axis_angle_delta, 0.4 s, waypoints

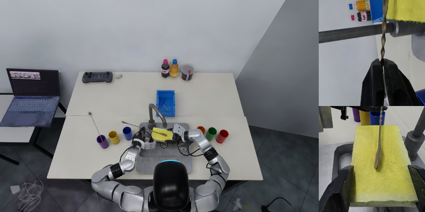R 333 0 137, 17 90 -41, 98 -18 0, 58. L 366 124 157, 93 -25 -26, -24 12 -96, 4. Camera -86 32 1086, 54 1 -84, 0 -100 -1

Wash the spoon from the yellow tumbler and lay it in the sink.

right position: -1.0 -3.7 0.3; rotation: 1.00 -0.01 0.03 1.0; gripper: 3.5
left position: 0.0 0.0 0.0; gripper: 0.0
